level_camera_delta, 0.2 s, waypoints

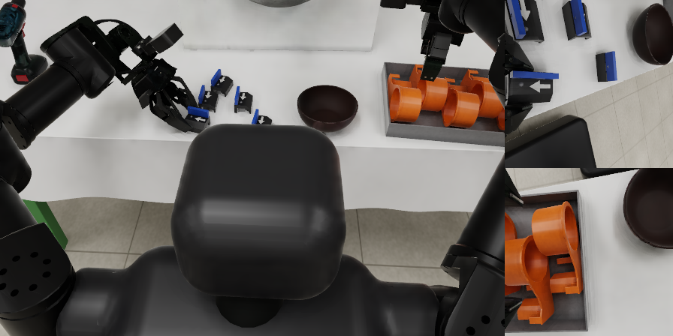R 358 570 801, -5 100 3, 24 -2 97, 93. L -149 663 758, 66 72 -23, -32 0 -95, 38. Camera 685, -1 74 68, 100 2 0

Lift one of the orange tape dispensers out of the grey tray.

R502502501500499498501 L500503500500499500513
